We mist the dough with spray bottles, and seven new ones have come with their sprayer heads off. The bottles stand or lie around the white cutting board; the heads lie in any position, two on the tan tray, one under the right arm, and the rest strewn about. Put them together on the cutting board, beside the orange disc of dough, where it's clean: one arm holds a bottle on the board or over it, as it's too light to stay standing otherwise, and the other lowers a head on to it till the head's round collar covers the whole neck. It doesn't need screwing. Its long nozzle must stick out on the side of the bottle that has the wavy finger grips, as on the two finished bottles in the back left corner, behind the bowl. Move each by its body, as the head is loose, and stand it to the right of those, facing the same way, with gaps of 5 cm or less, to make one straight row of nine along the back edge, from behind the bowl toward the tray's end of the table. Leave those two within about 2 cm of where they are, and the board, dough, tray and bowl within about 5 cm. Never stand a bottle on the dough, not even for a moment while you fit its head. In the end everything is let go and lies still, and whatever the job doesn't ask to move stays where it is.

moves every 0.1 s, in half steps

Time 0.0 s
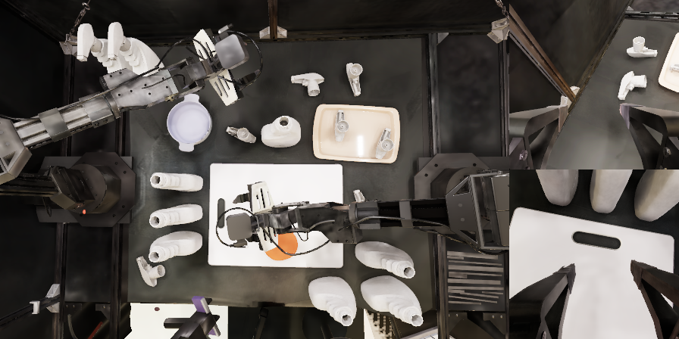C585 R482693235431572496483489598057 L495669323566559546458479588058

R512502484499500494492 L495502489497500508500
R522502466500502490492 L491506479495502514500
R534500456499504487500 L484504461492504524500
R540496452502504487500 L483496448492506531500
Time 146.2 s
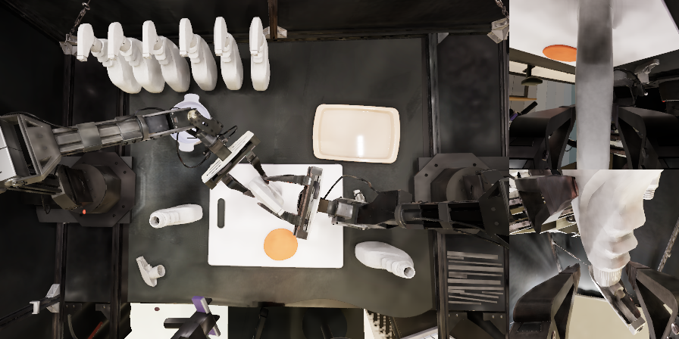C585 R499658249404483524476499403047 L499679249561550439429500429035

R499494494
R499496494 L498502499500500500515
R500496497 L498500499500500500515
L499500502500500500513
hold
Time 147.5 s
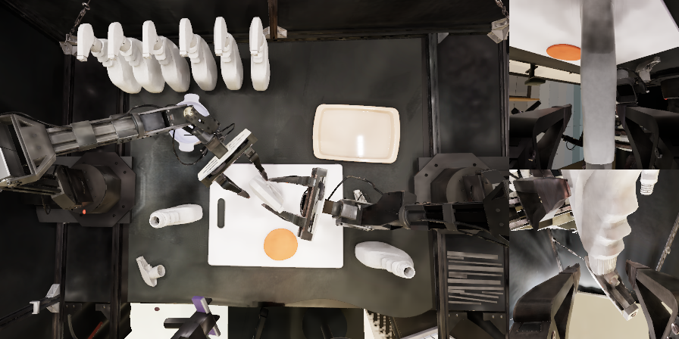C585 R502658248405482524475499403049 L496677250561550438428501431049

R569520486500502493510 L454466550
R560526499504508481506 L446458537503504502500
R548526512507512470500 L439450520508512503500
R529524514506510475500 L457466508506510502500
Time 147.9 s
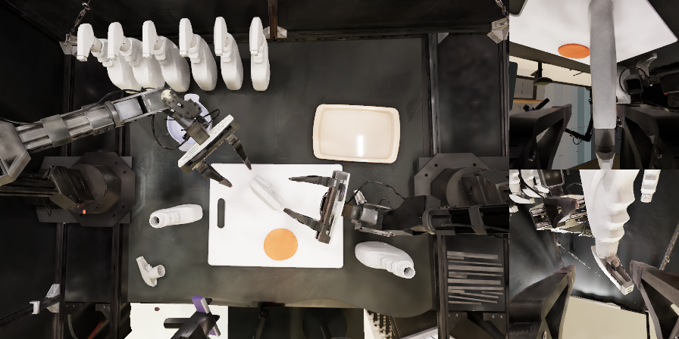C585 R511660248405490528471503404057 L487669255558552437425503434049

R523522516503512472500 L463468486510516503500
R522524521502516467500 L463466466518524503500
R518522513500512473500 L473470468516520502500
R517518510494512471500 L476472458517524500500
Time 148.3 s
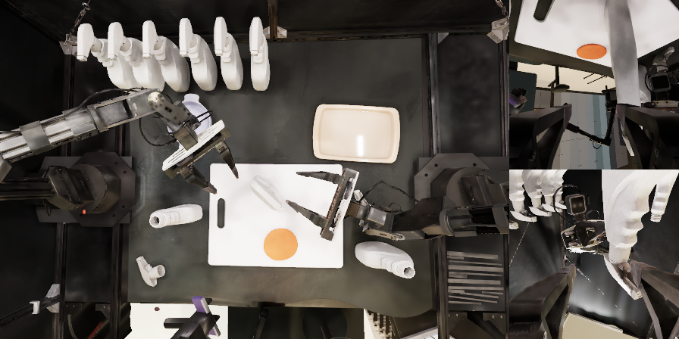C585 R515662251407505536464509407057 L481665251549558435418507444049

R516516512490516466500 L473474448522530501500
R513512502481516464500 L468472435527534500500
R511510491475518467500 L468474432528536498500
R507514480470518471500 L469480433528536498500
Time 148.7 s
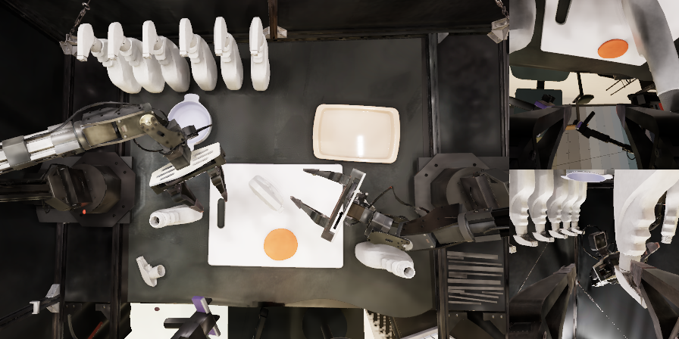C585 R518663252415527545456508411057 L475660239535568436408514464049

R503516472467518474500 L470484436528534498500
R499526467466520475500 L470488436528534496500
R496532465467522474500 L470490436528536496500
R492542460471522472500 L469496438528534496500
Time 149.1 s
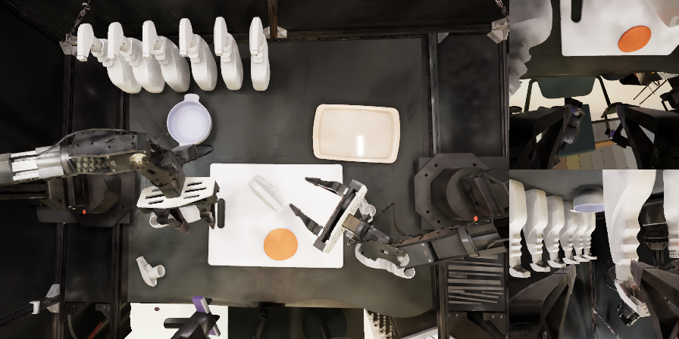C585 R518665248426547548445499417057 L468659227523578442403519488049

R490550456472522470500 L467500437528534496500
R489546460479518478500 L467506439529534494500
R489540467486514482500 L467510439527536493500
R487534473491510486500 L466514441529536491500
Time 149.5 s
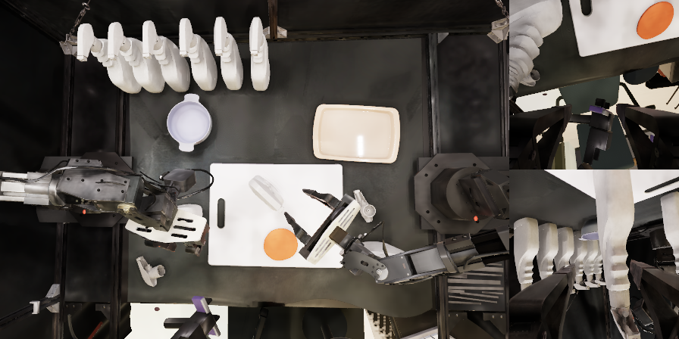C585 R517671243438561550436497423057 L461660217514586450403522510049

R488532476491508486500 L467518444529534491500
R488530476492506487500 L465526445527534493500
R485530479493506490500 L464532447527534493500
R484530481494506491500 L462538450530534492500
